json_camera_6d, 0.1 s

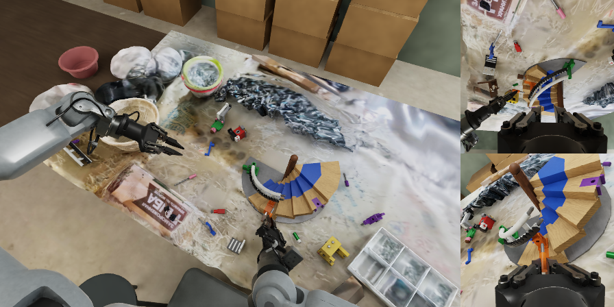R 126 207 885, 8 -35 93, 75 64 17, 11. L -152 -8 832, 82 38 43, 12 -84 52, 23. Camera 949, 0 -53 -85
{"right": {"position": [0.126, 0.207, 0.885], "rotation": [0.659, -0.683, -0.315, 0.748, 0.641, 0.174], "gripper": 0.011}, "left": {"position": [-0.152, -0.008, 0.832], "rotation": [-0.560, 0.378, 0.738, 0.119, -0.844, 0.522], "gripper": 0.023}}

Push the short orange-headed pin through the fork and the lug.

{"right": {"position": [0.111, 0.205, 0.902], "rotation": [0.673, -0.675, -0.303, 0.736, 0.650, 0.187], "gripper": 0.000}, "left": {"position": [-0.152, -0.008, 0.832], "rotation": [-0.560, 0.378, 0.737, 0.120, -0.844, 0.524], "gripper": 0.024}}
